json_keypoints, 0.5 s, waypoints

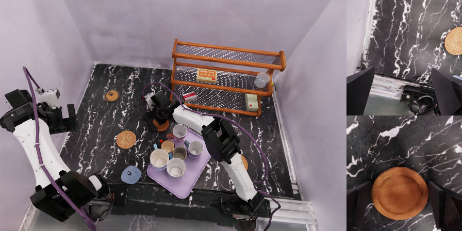R 375 118 19, 31 48 -82, 82 -57 -2, 86. L 199 454 222, 49 13 -86, 27 -96 1, 89. Camera -93 7 893, 50 3 -86, 9 -100 1
{"right": {"points": [338.0, 60.6, 117.9, 332.0, 148.3, 20.6, 418.7, 88.2, 18.3]}, "left": {"points": [139.5, 438.3, 325.4, 213.3, 401.3, 222.6, 184.2, 506.6, 221.9]}}

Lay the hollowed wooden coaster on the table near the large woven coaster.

{"right": {"points": [342.3, 65.1, 142.8, 344.6, 153.7, 49.1, 422.9, 100.6, 48.6]}, "left": {"points": [139.5, 438.4, 325.5, 213.5, 401.0, 222.8, 184.3, 506.9, 222.0]}}
